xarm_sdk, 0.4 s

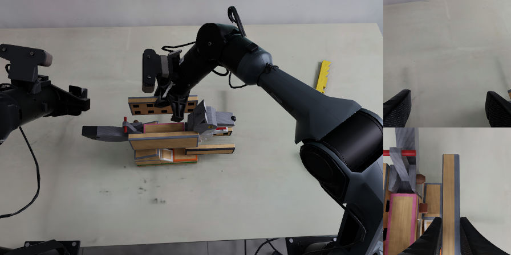R 342 53 172, 0 53 -85, 100 5 4, 16. L 324 243 234, 68 -12 -72, -18 -98 -1, 74. Camera 4 0 717, 44 -3 -90, -2 -100 2
right.set_servo_cartesian([341.8, 53.5, 171.9, 177.6, -31.6, 94.3])
right.set_gripper_position(133)
left.set_servo_cartesian([323.8, 243.4, 233.6, -179.6, -44.0, -10.6])
left.set_gripper_position(627)

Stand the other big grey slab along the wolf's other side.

right.set_servo_cartesian([334.0, 53.9, 153.9, 179.4, -30.3, 93.4])
right.set_gripper_position(0)
left.set_servo_cartesian([323.8, 243.3, 233.5, -179.5, -44.0, -10.6])
left.set_gripper_position(634)
